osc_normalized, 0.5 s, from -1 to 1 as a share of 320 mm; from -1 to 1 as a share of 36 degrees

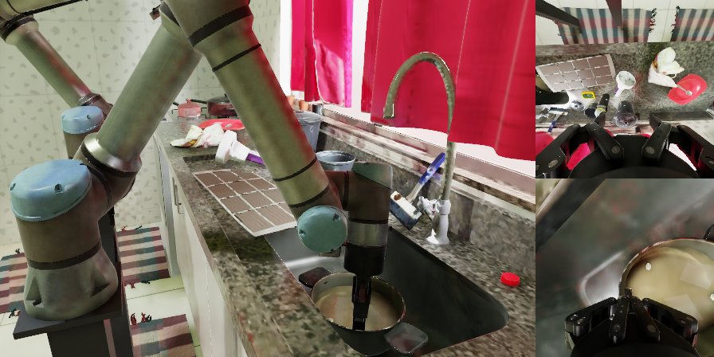R 508 -458 71, -13 -20 -97, 54 81 -24, 0. L 379 358 578, 46 0 -89, 3 100 1, 87. Camera 127 -974 602, 32 88 -34, 94 -34 0

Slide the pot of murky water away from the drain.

[0.014, -0.146, -0.001, 0.001, 0.003, 0.248, 1.00, 0.000, 0.000, 0.000, 0.000, 0.000, 0.000, -0.99]
